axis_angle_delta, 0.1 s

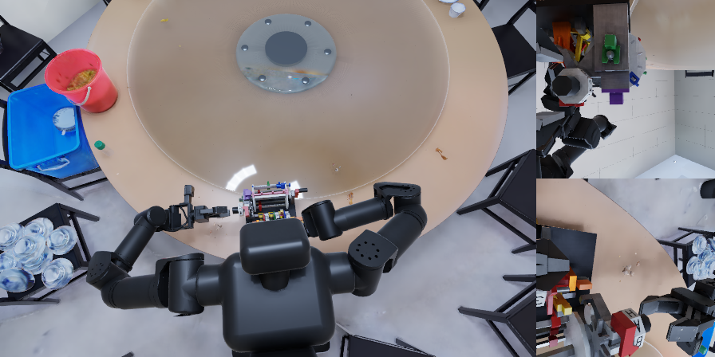R 186 16 145, 22 67 -71, 96 1 30, 0. L 263 168 181, 3 -100 0, 0 0 100, 55. Camera 10 4 1258, 33 -1 -94, -9 -100 -2

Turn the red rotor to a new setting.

right position: -0.5 0.0 -1.1; rotation: -0.24 0.97 -0.06 0.2
left position: 0.0 0.0 0.0; gripper: 5.7
